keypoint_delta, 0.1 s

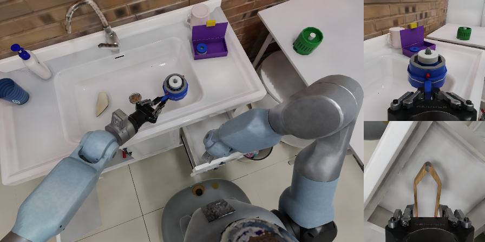R 181 958 222, 19 93 30, -81 -2 58, 47. L -62 699 308, 58 43 69, 77 0 -64, 14. Camera 1339, 0 95 30, 100 0 0

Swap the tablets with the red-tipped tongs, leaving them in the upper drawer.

R502521500497499501505500497 L500500500489500509511500491
